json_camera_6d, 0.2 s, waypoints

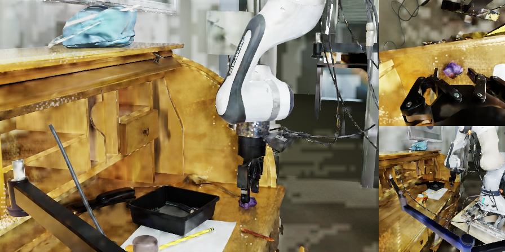R 161 187 1250, 0 98 20, -43 18 -89, 73. Camera 468, 0 -98 -21
{"arm": {"position": [0.161, 0.187, 1.250], "rotation": [0.905, 0.088, -0.417, -0.426, 0.181, -0.887], "gripper": 0.073}}

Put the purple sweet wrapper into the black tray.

{"arm": {"position": [0.159, 0.199, 1.253], "rotation": [0.896, 0.088, -0.435, -0.443, 0.183, -0.877], "gripper": 0.073}}
